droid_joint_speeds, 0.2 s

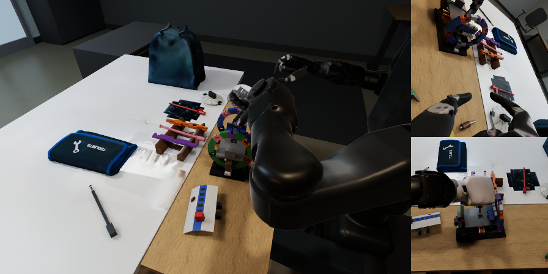R joints 8 -44 -1 -31 -8 3 -4, 362 -260 181, 58 68 -45, 71 -16 68, 24, tips 9 92 176, 9 137 188, -6 89 119, -24 94 123, -44 99 121. L joints -75 43 -73 -20 46 -4 -28, 442 33 149, 51 5 -86, 11 -99 1, 14, tips -13 105 175, -12 145 177, 3 103 116, 23 104 115, 41 111 118. Camera 312 608 570, 28 -72 -63, -93 -36 0

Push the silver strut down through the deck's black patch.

[0.00, 0.00, 0.00, 0.00, 0.00, 0.00, 0.00, 0.65, 0.000, 0.000, 0.000, 0.000, 0.000, 0.000, 0.000, 0.000, 0.000, 0.000, 0.000, 0.000, 0.000, 0.000, 0.000, 0.05, -0.02, -0.03, -0.03, 0.07, 0.08, -0.04, 1.00, 0.000, 0.000, 0.000, 0.000, 0.000, 0.000, 0.000, 0.000, 0.000, 0.000, 0.000, 0.000, 0.000, 0.000, 0.000]
